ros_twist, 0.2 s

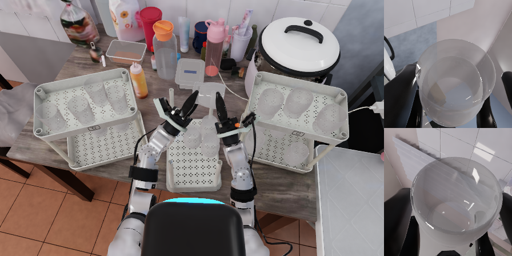R 413 -76 364, 82 30 49, 54 -13 -83, 69. L 422 -17 366, 59 -59 54, -58 16 80, 71. Camera -4 6 907, 51 -1 -86, 1 -100 2

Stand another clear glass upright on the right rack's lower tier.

right_twist: {linear: {x: -0.001, y: 0.003, z: 0.000}, angular: {x: 0.00, y: 0.00, z: 0.00}}
right_gripper: {position: 0.055}
left_twist: {linear: {x: 0.004, y: 0.001, z: 0.000}, angular: {x: 0.00, y: 0.05, z: 0.00}}
left_gripper: {position: 0.072}
